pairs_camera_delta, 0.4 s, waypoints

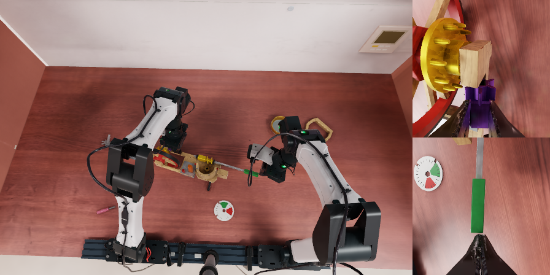R 191 120 837, -35 46 81, 30 -77 56, 0. L -110 38 902, -2 61 79, 30 -75 59, 16. Camera 934, -1 -38 -93

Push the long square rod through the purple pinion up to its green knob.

R: position x=-18 y=-1 z=+5 rotation rx=-1.2 ry=+0.1 rz=+1.2 | L: position x=-4 y=+4 z=-2 rotation rx=-0.2 ry=+0.7 rz=+0.1 grip=-16
